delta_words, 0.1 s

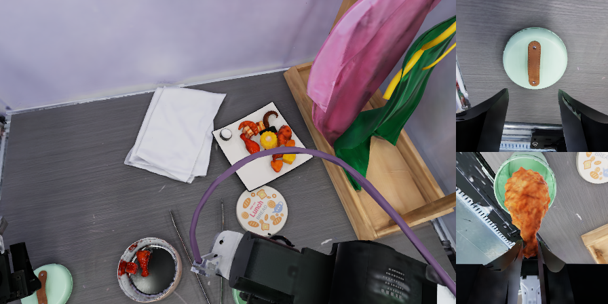R 96 509 4, -22 97 7, 32 0 95, 18. L -428 667 10, -7 96 28, 96 -1 27, 57. Camera 769, 0 90 43, 100 0 0

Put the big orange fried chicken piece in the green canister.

R left 4 down 10 near 3 tipnear 1 tipright 1 close 18 L right 0 open 1
